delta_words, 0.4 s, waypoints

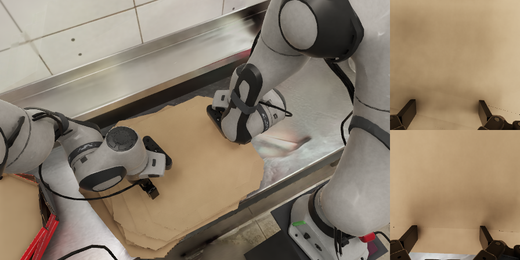R 143 941 494, 0 100 0, -50 0 87, 88. L -172 943 299, -1 100 0, 68 0 -74, 88. Camera 988, 0 88 47, 100 0 0

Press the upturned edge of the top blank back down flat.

R right 2 up 6 away 2 tipaway 0 close 1 L left 2 up 12 near 2 cw 1
